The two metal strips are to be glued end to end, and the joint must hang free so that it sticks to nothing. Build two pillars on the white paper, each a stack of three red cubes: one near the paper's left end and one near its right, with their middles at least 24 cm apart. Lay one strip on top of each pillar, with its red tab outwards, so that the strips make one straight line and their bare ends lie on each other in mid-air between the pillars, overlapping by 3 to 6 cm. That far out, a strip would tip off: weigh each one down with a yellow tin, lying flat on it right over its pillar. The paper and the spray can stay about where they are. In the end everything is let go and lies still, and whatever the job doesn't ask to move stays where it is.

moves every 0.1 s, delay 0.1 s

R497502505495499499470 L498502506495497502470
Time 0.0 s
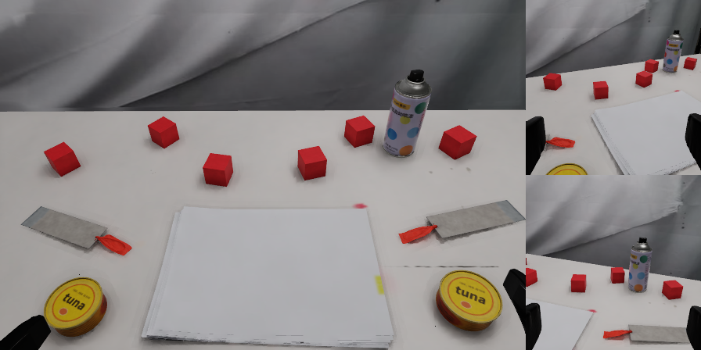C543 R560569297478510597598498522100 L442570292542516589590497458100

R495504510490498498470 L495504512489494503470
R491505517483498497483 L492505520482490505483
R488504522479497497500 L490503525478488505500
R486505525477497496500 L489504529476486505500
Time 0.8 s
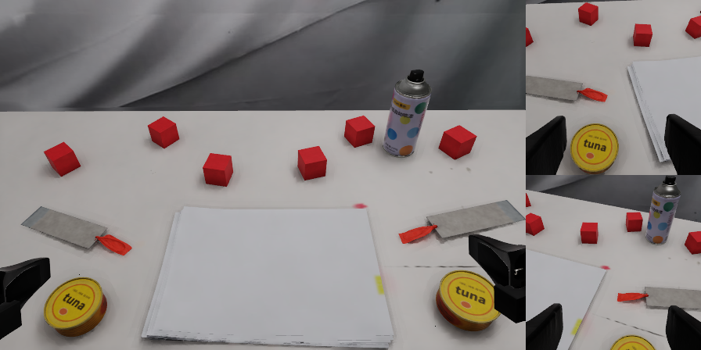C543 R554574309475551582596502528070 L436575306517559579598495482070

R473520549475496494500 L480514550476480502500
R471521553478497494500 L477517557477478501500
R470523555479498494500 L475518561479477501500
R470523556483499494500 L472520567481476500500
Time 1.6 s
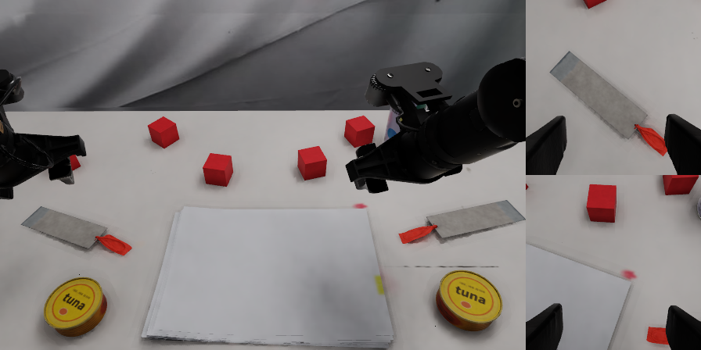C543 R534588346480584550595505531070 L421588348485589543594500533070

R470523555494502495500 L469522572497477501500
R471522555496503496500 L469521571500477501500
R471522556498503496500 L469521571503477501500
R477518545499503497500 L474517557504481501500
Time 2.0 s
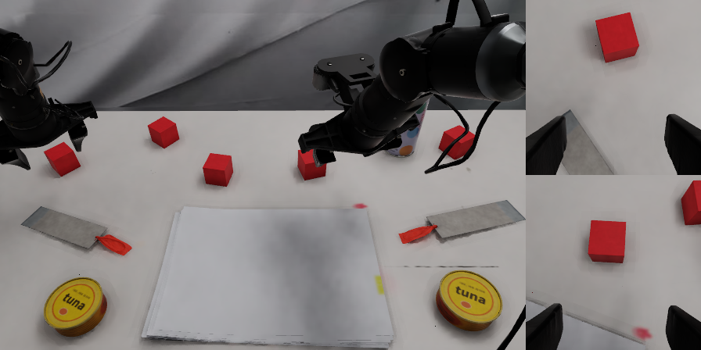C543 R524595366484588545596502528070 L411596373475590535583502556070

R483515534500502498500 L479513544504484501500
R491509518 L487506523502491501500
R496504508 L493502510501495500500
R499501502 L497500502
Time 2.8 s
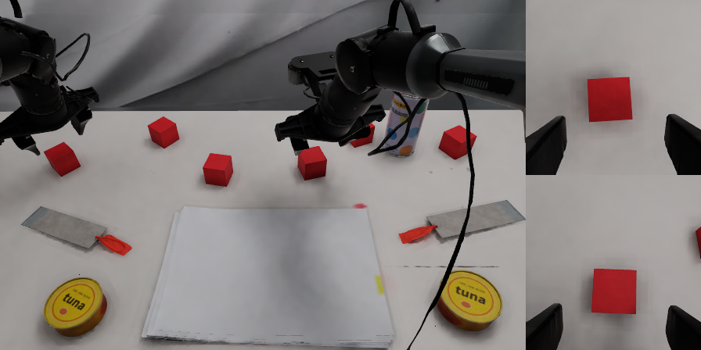C543 R518600377487588545597501526070 L406601387469589534573500568070

hold
hold
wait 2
R499506502 L498506502
R499512505 L496512504
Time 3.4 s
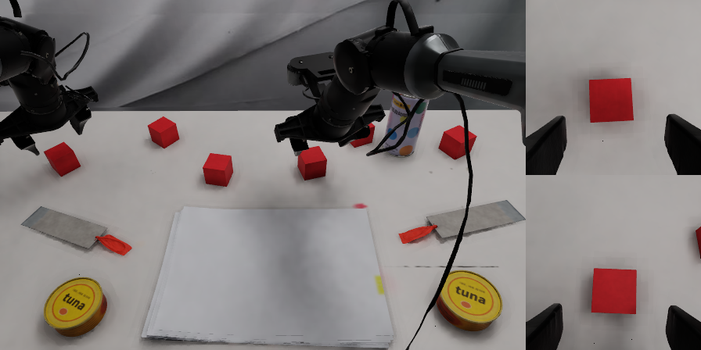C543 R518601377487588545596500526070 L405601387468589533573500569070

R497520509500501500500 L493520507500499501500
R496525512 L491524510
R496526515 L491527512502499500500
R495526515 L491527513
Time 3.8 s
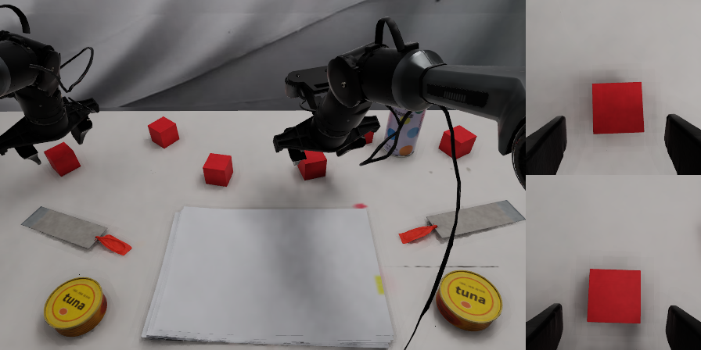C543 R518608378489589543597500525070 L403608388467589531572502570070

R496520514503501501500 L493521512
R497515512503501501500 L495515510503500500500
R499506509503501501500 L498507508
R499500507503500501500 L500501506
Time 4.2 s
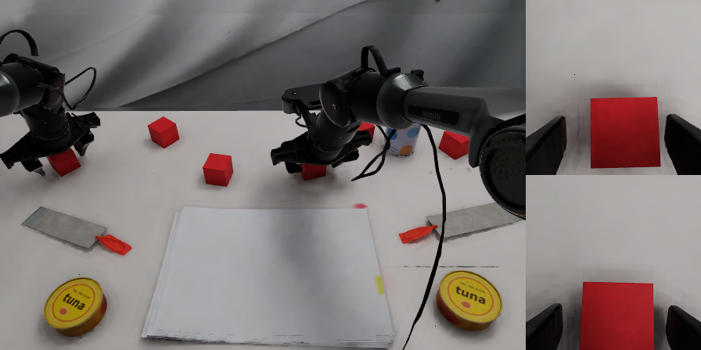C543 R517616381490589543597499525070 L400616390467589531571502571070

R499497506503500502500 L501498505
R499496505 L501497505
R499496505 L501497504
R499497504 L501498504
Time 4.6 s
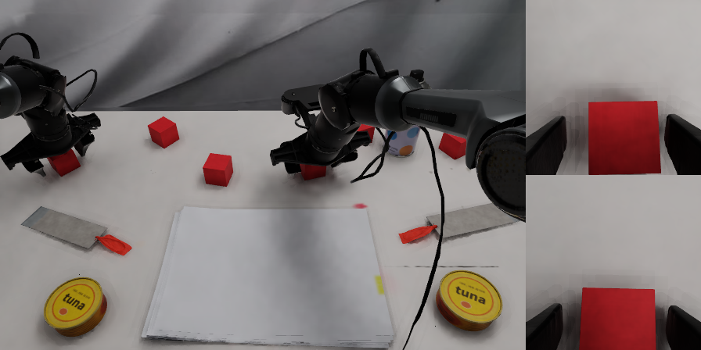C543 R517616382489589545597500525070 L400616390467589531571502571070

R500498503 L501498503
R500498502 L501498502
hold
hold
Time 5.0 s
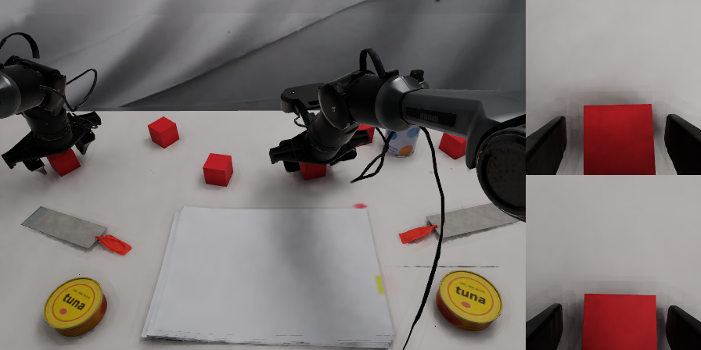C543 R516616383488588546597500525070 L400616391467588533571500571070

hold
R500500499499500500460 L500499500500500500460
R500500499499500500460 L500499500500500500460
R500500499500500500460 L500500500500500500460
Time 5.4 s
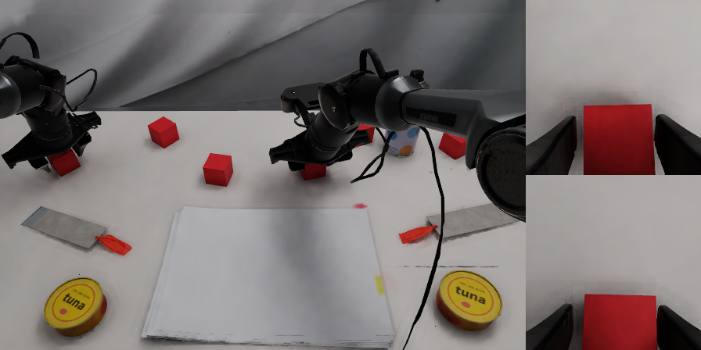C543 R516616383488588546597500525048 L400616391467588533571500570048

R500500500500500500462 L501500500500500500461
R500500499500500500462 L501499500500500500461
R500500499500500500462 L500500500500500500461
R501491498 L501487497
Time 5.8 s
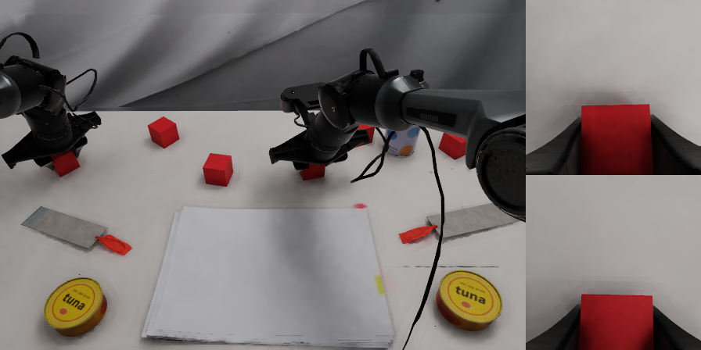C543 R516616383488588546597500525040 L400616391467588533571500570040

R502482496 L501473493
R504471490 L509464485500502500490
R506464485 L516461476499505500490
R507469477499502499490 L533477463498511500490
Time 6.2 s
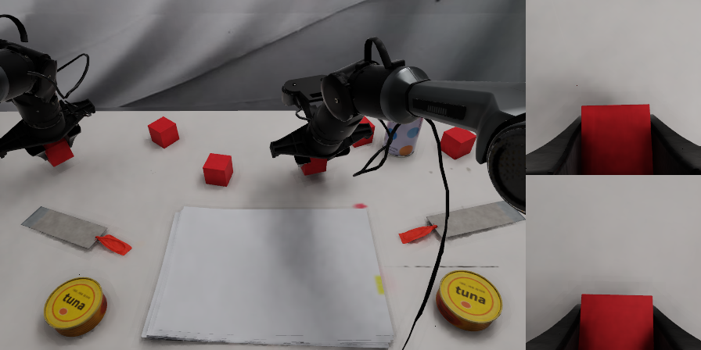C543 R517610381488588546597500525040 L400607390467587535571499570040

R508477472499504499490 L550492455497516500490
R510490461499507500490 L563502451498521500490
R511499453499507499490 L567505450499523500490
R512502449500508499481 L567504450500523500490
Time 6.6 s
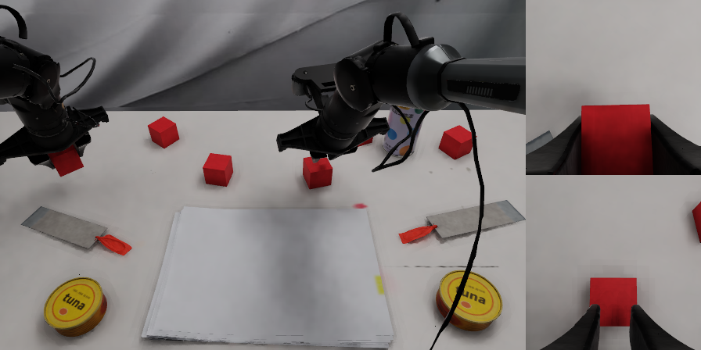C543 R520603371490589545598501519010 L415603375473589538582501558040

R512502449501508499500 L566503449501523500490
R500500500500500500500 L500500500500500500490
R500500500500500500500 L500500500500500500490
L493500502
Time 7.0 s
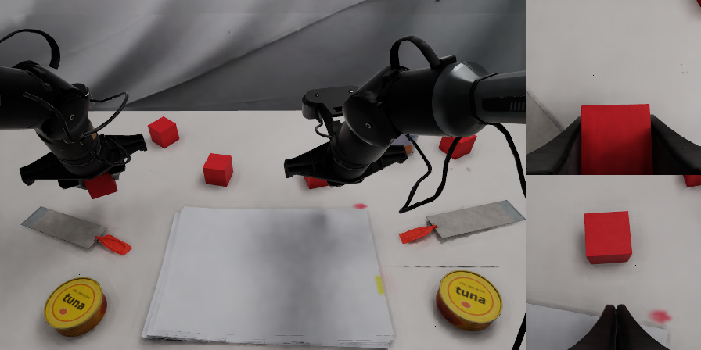C543 R522603360494589546599500514000 L430602365480588543591500542040

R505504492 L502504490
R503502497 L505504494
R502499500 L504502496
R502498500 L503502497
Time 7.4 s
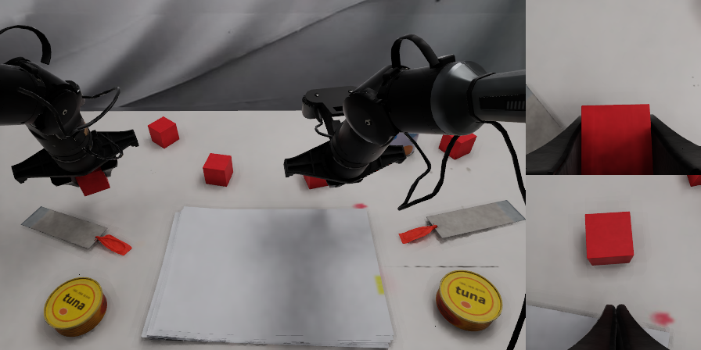C543 R523604360494589544599501513000 L428603365479588542590500544040

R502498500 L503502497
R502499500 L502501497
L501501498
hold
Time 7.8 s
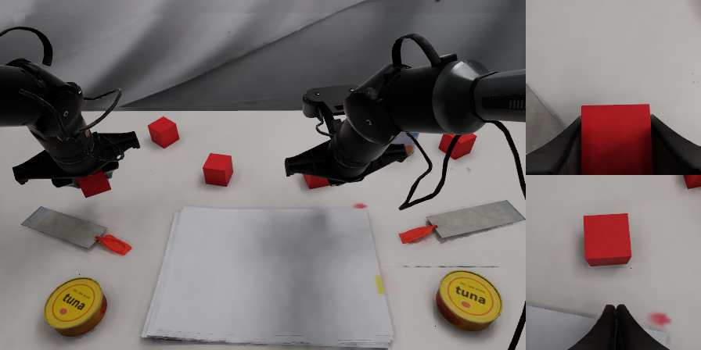C543 R523604360494589545599500513000 L428603364479589542590501543040

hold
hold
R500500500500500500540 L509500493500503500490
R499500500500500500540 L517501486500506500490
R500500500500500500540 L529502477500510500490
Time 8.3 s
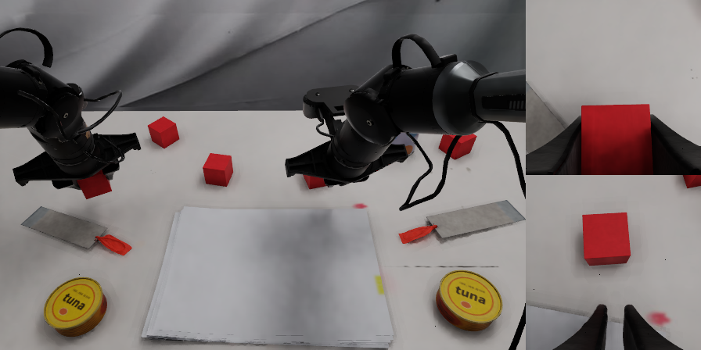C543 R523604360494589545599500513021 L430603363480589542591501542040

R500500500500500500539 L537502472500513500490
R500500500500500500525 L541502469500514500490
R500500500500500500511 L542502468500514499490
R496500513501497500500 L541502467500514499490
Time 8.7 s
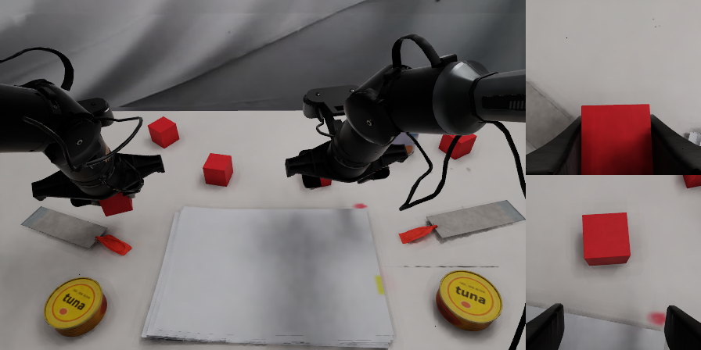C543 R523604360494589545599500513069 L442604353487589544596501527040

R493500525501495501500 L540502467501514499490
R489504538502493501500 L540504469501513500490
R489511542500493501500 L539505470500513500490
R492526533499495500500 L536509474500512500490
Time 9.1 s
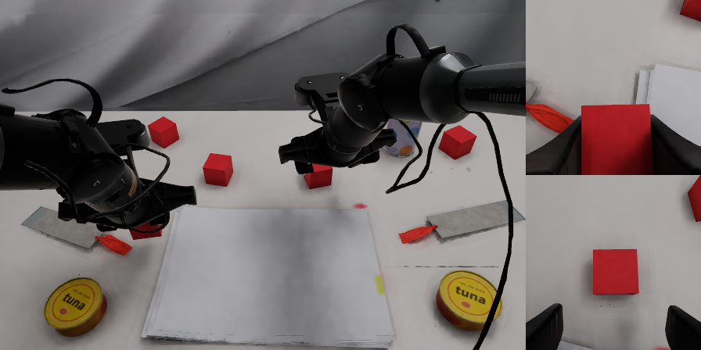C543 R520603369490587548598500519070 L456604342495589546599501510040

R495537522498497499500 L533512476500512499490
R498536512 L524513483500508499490
R497529510 L517513489500506500490
R498515508 L508509496
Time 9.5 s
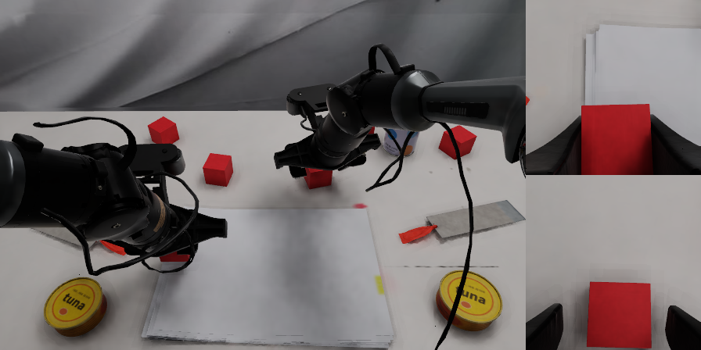C543 R518613375490588546597499523070 L466607334502589546600500497040

R499506507 L502507498
R500502505 L499506499
R500502504 L498506499
R500502504 L499505499
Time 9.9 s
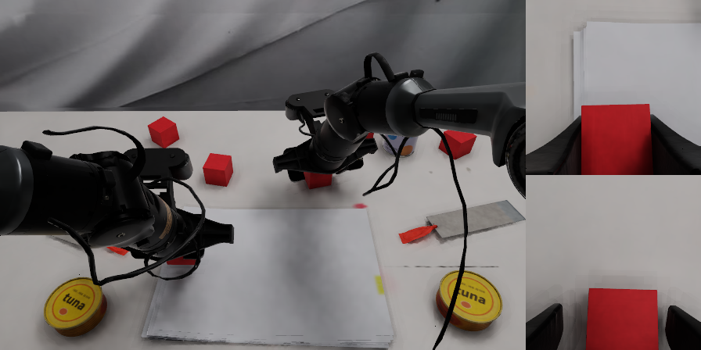C543 R518615376490588546597500523070 L468608334503588547600500495040

R500503504 L499505499
R500503503 L499504499
R500502501 L499503500
hold
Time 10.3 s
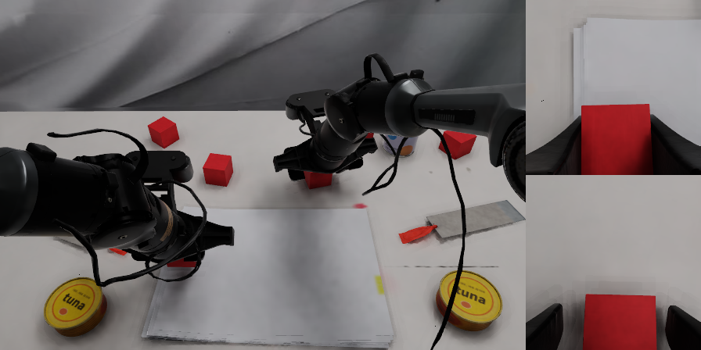C543 R518616377490588546597500523070 L468609334502589546600500495040

hold
hold
hold
R500500500500500501460
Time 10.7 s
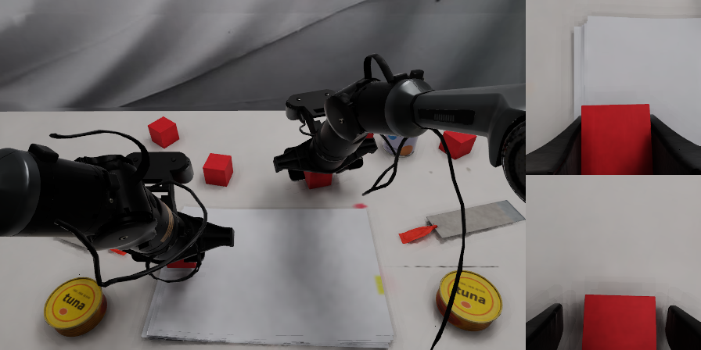C543 R518616377490588546597499523070 L468609333502589546600500495040

R500500500500500501460
R500500500500500500460
R500501499499500500462
R500501499499500500462
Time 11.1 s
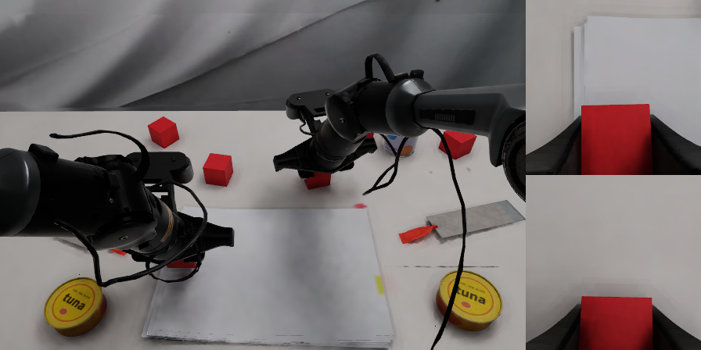C543 R518616377489588547597500523039 L468609333502589546600500495040

R500501499499500500462
R502487496 L500503500
R503474493 L500506500
R507464481500502499490 L500510499
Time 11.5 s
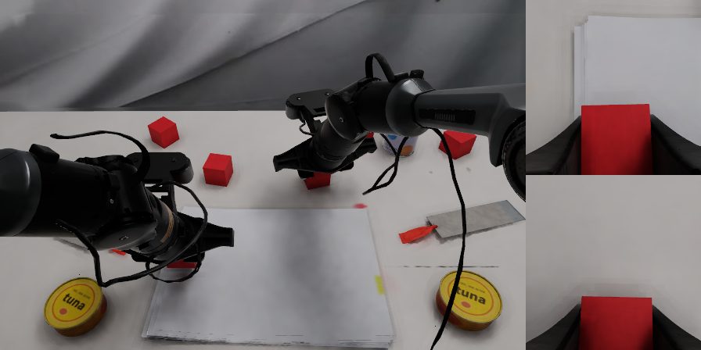C543 R518615377489588546597500523039 L468610334501589546600501496040

R509457472501503499490 L500513499
R512470453500507500490 L500512498
R514486438499510499490 L500510498
R515498427499512499490 L501506498
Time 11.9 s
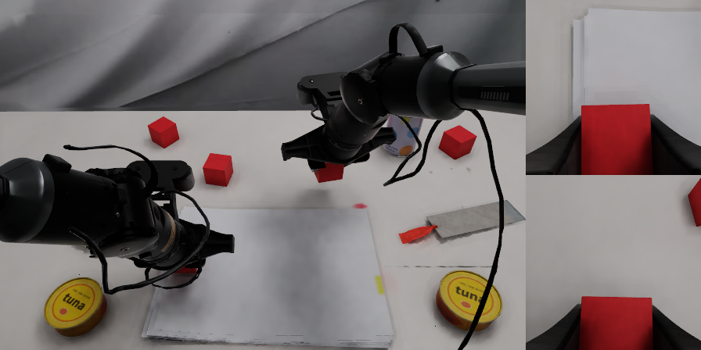C543 R522604367492588546599501517039 L467613334501589546600501496040

R515502424501512500490 L501503498
R514505428502512501490 L501503498
R512508433503512501490 L501503497
R507511452502509501490 L501503497
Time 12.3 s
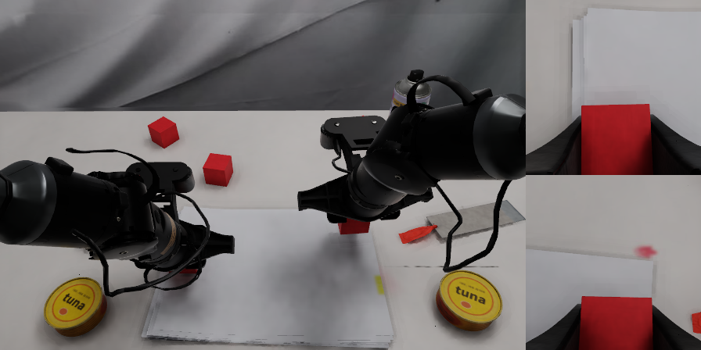C543 R528606341500589545600499502039 L467613334501588547600501496040

R503512469502507501490 L500503497
R500506486502503501490 L501503498
R499500494 L500502498
R499497498 L500502498
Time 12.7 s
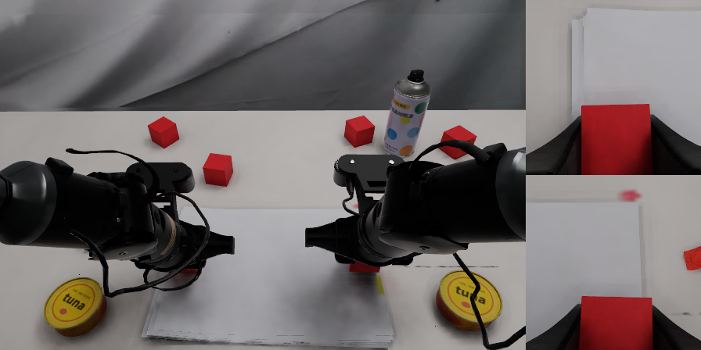C543 R530610331503589545600500493039 L467614334501588547600501496040

R499497498 L500502498
R499497498 L500502498
R499497498 L500502498
R499498499 L500501499
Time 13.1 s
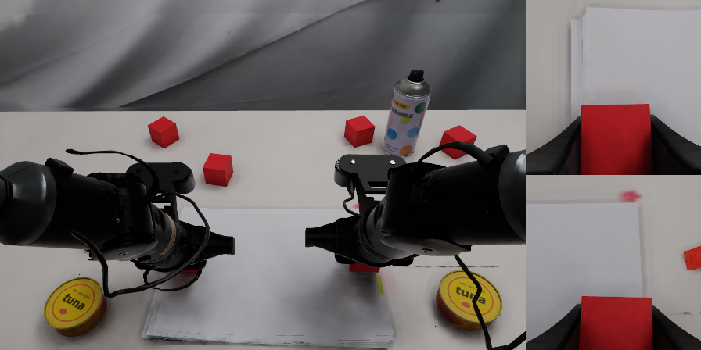C543 R530609331503589546600500493039 L468614334502588547600500495040

hold
hold
hold
hold
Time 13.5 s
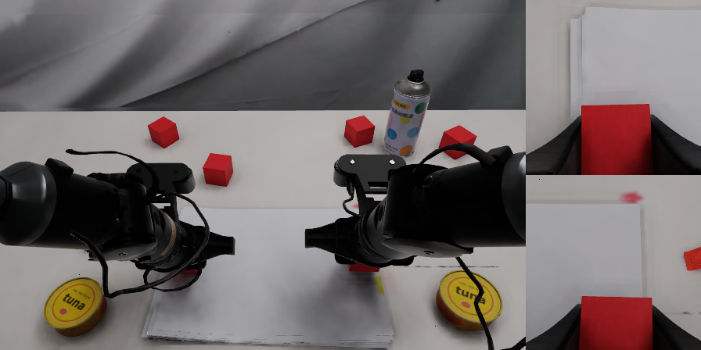C543 R530609331503588547600500494039 L468614334502588547600500495040

L500501499499500500531
L500501499499500500531
L499501500500499500526
L500496503501500499506
L500494505
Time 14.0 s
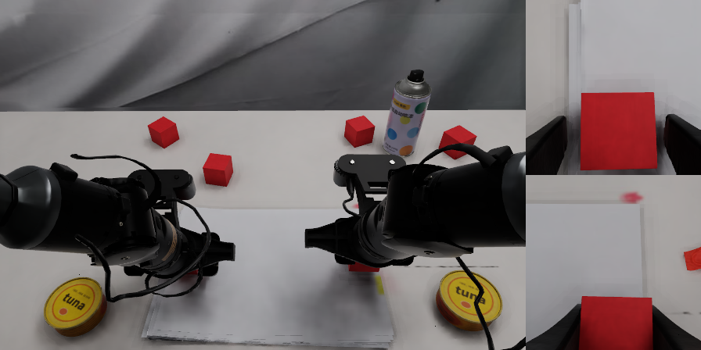C543 R530609330503588547600500494039 L467616332501590545600500496069

L500495504
L500495504
R500503500 L501484502
R500506500 L500473500
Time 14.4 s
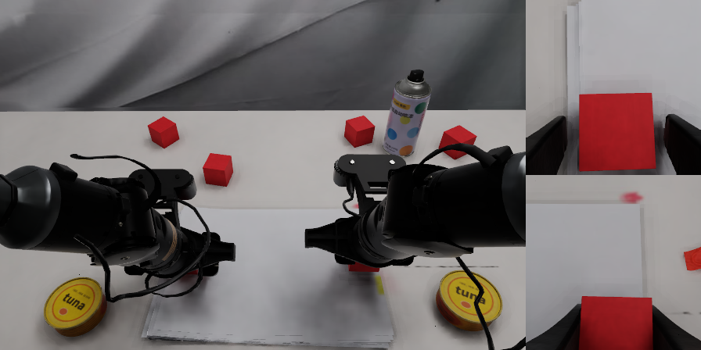C543 R530609331503588547600500494039 L468615332502589545600500494069

R500510500 L500463503501500500500
R500514500 L499459506
R501515500 L502468525501503502500
R501514500 L503479542501505501500
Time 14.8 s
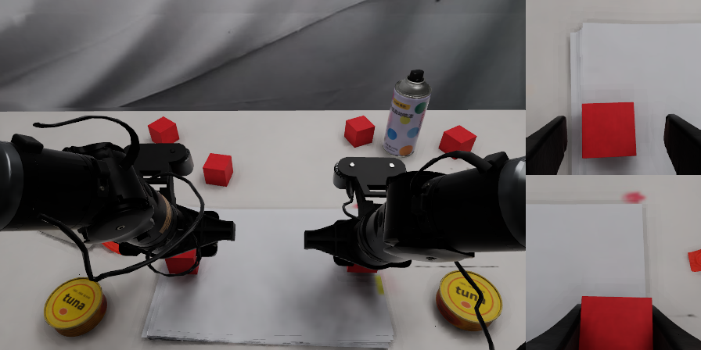C543 R529611331502588548600501494039 L469604334504589546600499494069

R501511500 L506489560501508501500
R502508499 L507496569500509502500
R502506499 L508499572499510502500
R502505499 L508499573499511502500
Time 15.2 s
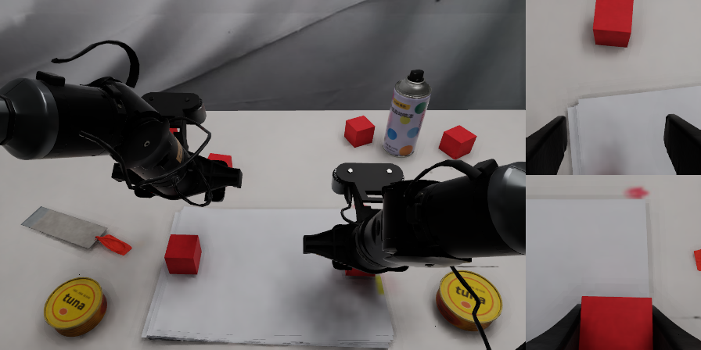C543 R529612331502588548600501495039 L472600354508587548599500485069

R502505499 L506499558499509502500
R502505499 L505500544499507501500
R502504499 L502501522498504501500
R501503500 L500502509
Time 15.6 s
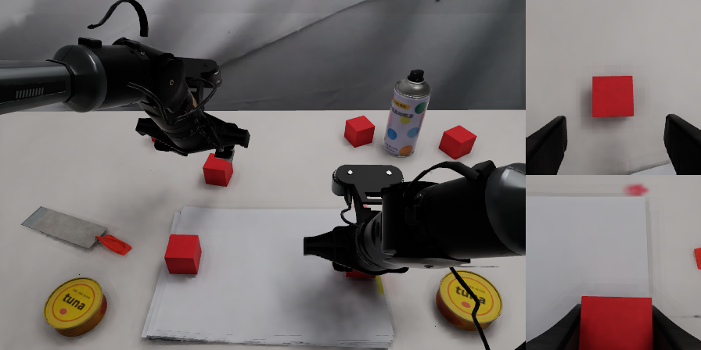C543 R529613331502588547600501495040 L475599373511587547597501476069

L499502502
L499502500
L499501501
hold
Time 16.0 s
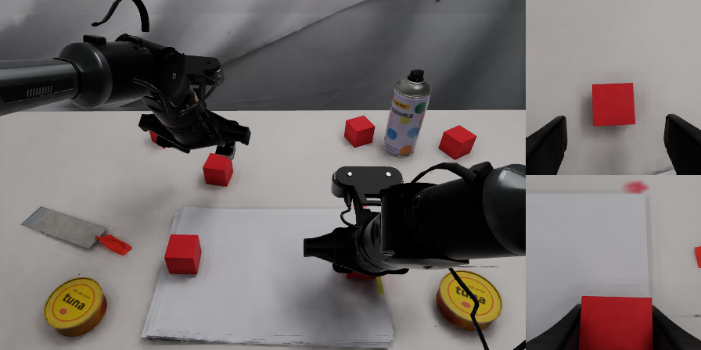C543 R529614331502588547600500495040 L475600375512588546597501474069

hold
hold
hold
hold
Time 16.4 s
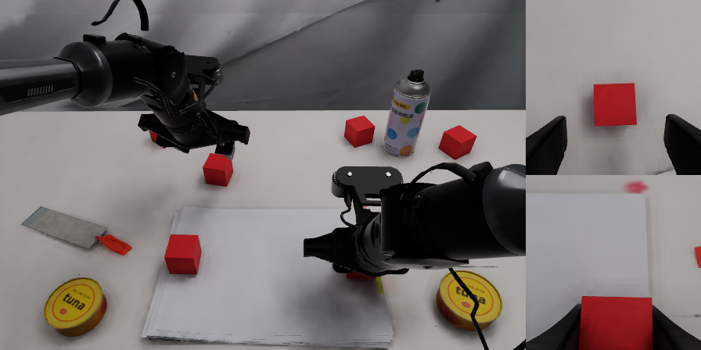C543 R529614331502588547600500495040 L474600375511588546597501474069

R500500500500499500532
R500500500500499500532
R500500500500499500527
R500499500500499500507
hold
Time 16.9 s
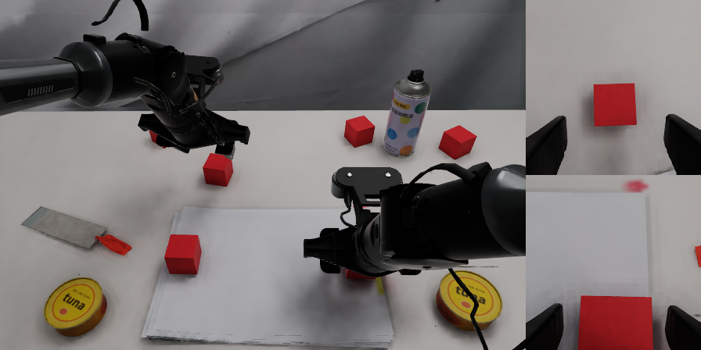C543 R529614331502588547600500495070 L475600375511588546597501474069

hold
hold
R500487498 L500505502
R499475497501501500500 L501510503
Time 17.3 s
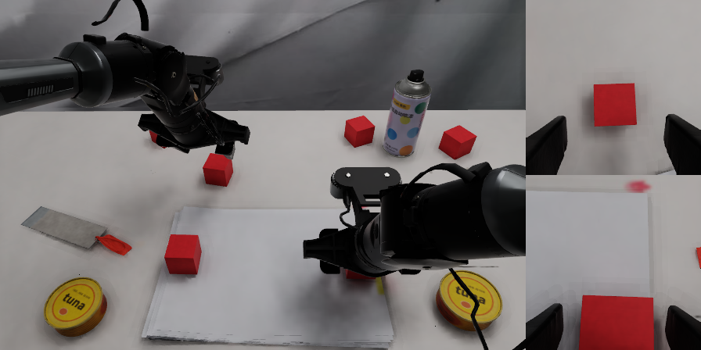C543 R529614330502588547600500497070 L475600375511588545597501474069

R503464500500502500500 L502516506
R508459503499503499500 L503519509
R523469517495501496500 L503520512
R538481531492501494500 L504520512
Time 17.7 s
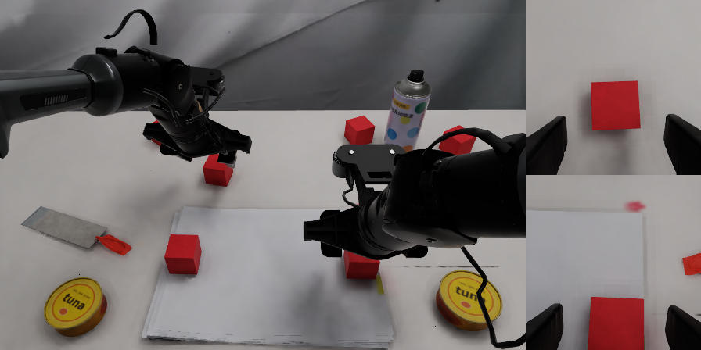C543 R529604332502588547600500496070 L475606376511589544597501474069

R551490543489500494500 L504520512502499499500
R556496548487498494500 L504520512
R557499550488493497500 L503516511
R556500551489490500500 L503511510503499499500
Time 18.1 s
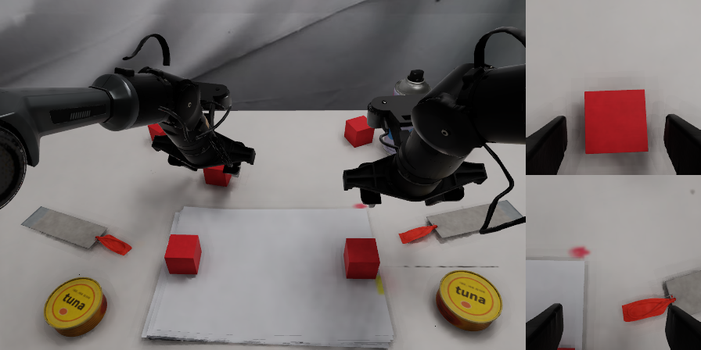C543 R546600347508592538600493497070 L476614378511590543597501474069

R554499551493486504500 L502504507503499499500
R553498551495484506500 L501499506503499499500
R552498552500480507500 L501497505
R551497553503477507500 L501497504
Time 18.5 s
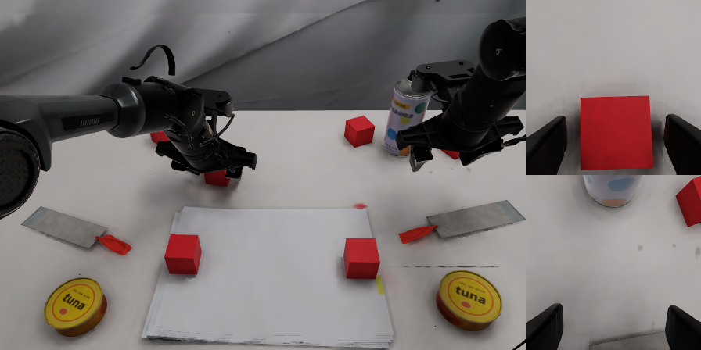C543 R566600366500595532599496512070 L476617379511589544597501475069

R548497551508474506500 L501498504
R546496549512473505500 L501498504
R534496538512477504500 L501498503
R523496528510482503500
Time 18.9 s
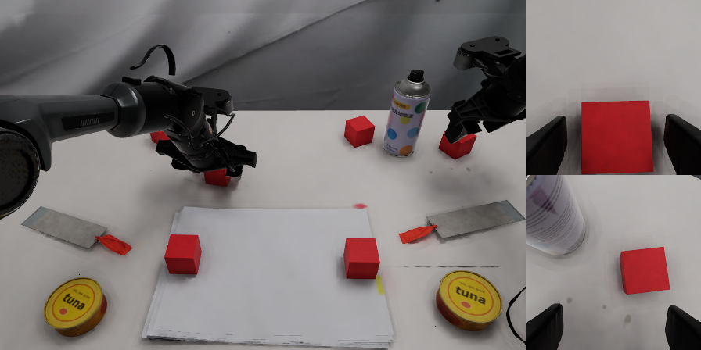C543 R584600384485591538593499537070 L476616380511589545597501475069

R509497514506489503500
R499497506503494502500
R495496501501497502500
R495496500
